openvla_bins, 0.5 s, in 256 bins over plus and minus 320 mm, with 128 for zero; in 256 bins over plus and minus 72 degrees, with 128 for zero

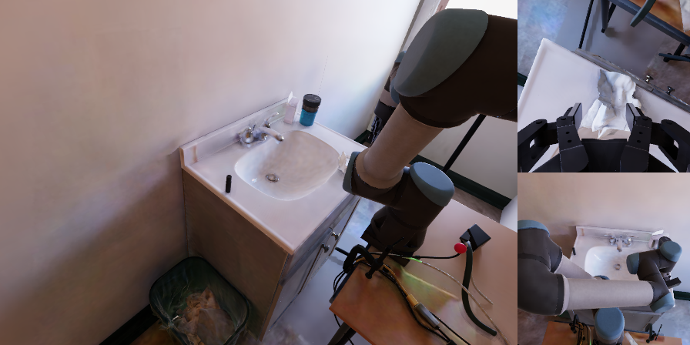R 401 -107 977, -11 75 65, -24 62 -75, 52. Camera 626, 12 -75 -65

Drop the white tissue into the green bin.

127 135 134 128 128 128 155
